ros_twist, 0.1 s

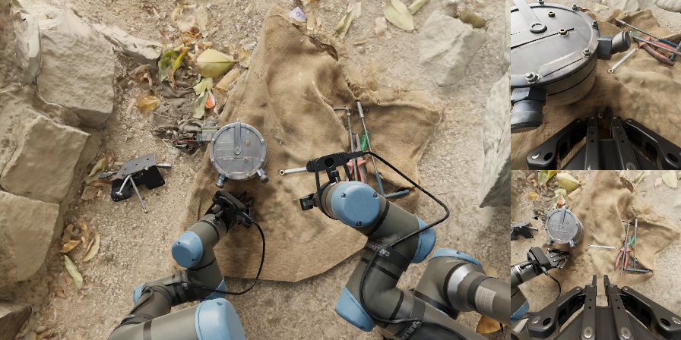R 381 -137 300, 14 0 -99, 0 -100 0, 17. L 433 41 20, 32 -56 -76, -79 -60 11, 20. Camera 352 33 1439, 11 -3 -99, -25 -97 0

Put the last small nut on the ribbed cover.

right_twist: {linear: {x: 0.000, y: 0.000, z: 0.000}, angular: {x: 0.00, y: 0.00, z: 0.00}}
right_gripper: {position: 0.017}
left_twist: {linear: {x: 0.006, y: 0.001, z: -0.006}, angular: {x: 0.00, y: 0.00, z: 0.00}}
left_gripper: {position: 0.020}
